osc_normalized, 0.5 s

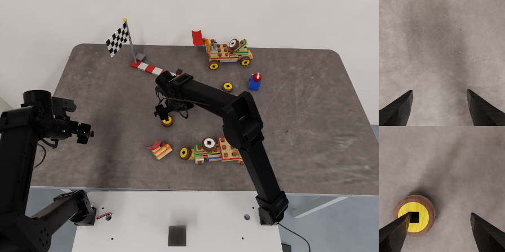R 399 25 50, 26 14 -96, 46 -89 -1, 64. L 231 322 173, 41 -9 -91, -20 -98 1, 56. Camera -142 -32 836, 52 -1 -86, 0 -100 1

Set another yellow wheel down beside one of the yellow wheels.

[0.222, -0.265, 0.039, 0.026, -0.068, -0.143, -0.57, 0.000, 0.000, 0.000, 0.000, 0.000, 0.000, -0.28]
